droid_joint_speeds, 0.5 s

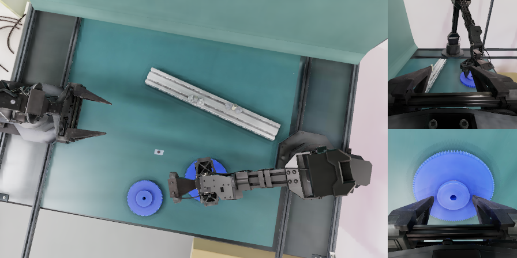R joints 20 14 27 2 51 -2, -122 -137 31, 0 -3 -100, 94 34 -1, 72. L joints 1 -53 68 0 -13 -1, 2 176 308, 2 -100 -3, -100 -2 1, 73. Camera -68 -87 1115, 10 2 -99, 18 -98 0

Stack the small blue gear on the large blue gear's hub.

[0.02, -0.05, -0.51, 0.00, 0.46, 0.02, 0.00, 0.00, 0.00, 0.00, 0.00, 0.00, 0.00, 0.01]
